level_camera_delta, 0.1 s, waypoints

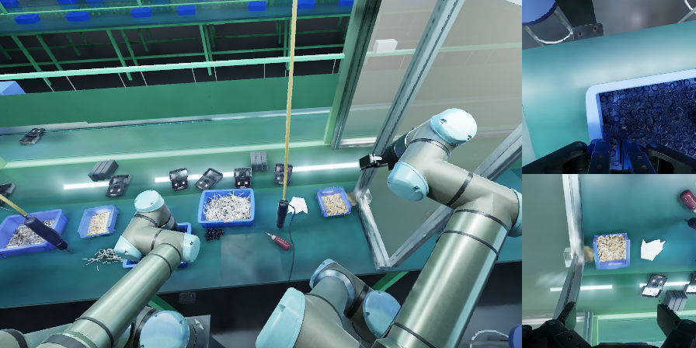R 355 578 523, -7 88 46, -100 -5 -6, 88. L -355 895 408, 0 100 0, -99 0 11, 10. Camera 999, -2 75 66, 100 3 0

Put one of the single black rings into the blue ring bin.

L467529493500518500490
